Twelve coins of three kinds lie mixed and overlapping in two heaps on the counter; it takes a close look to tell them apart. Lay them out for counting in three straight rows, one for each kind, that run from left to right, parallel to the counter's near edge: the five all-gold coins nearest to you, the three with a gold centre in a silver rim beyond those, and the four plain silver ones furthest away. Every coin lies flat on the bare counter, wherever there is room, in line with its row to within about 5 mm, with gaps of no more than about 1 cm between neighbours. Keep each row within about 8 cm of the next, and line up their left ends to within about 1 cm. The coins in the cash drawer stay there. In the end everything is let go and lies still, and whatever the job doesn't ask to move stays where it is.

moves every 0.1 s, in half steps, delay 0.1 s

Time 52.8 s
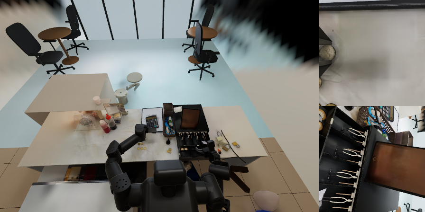C551 R589773367473555579594499533107e592769250 L464810397500600500506500400025e425736326

L502504498
hold
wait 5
L502490500
L502478500
L514476497500510500500
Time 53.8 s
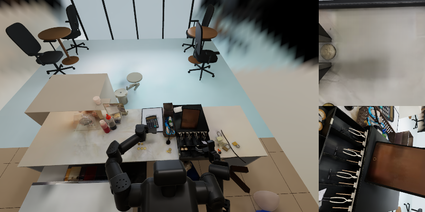C551 R589773367473555579594499533107e592769250 L464810396500600500506500400032e426736326

L525482492500520500500
L556482478498540502500
L576478470496556504500
L591478467496564504500
L591480469498564504500
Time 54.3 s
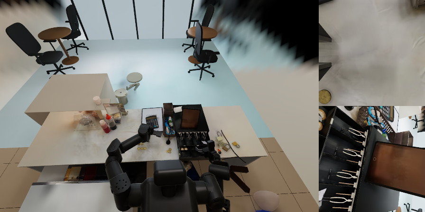C551 R589773367473555579594499533107e592769250 L477805391498600498473498404032e427734328

L589482468498562504500
L589484466496562506500
L589488468496562506500
L586492470496562504500
L584494470496562504500
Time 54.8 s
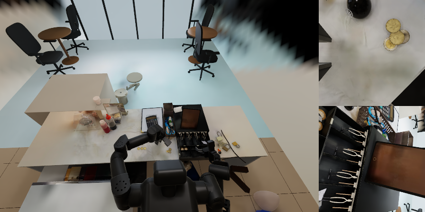C551 R589773367473555579594499533107e592769250 L501802382494600497425493435032e438730334

L586494470498562506500
L586496470498560506500
L586498470498560506500
L564498481498544504500
L541496489498528502500
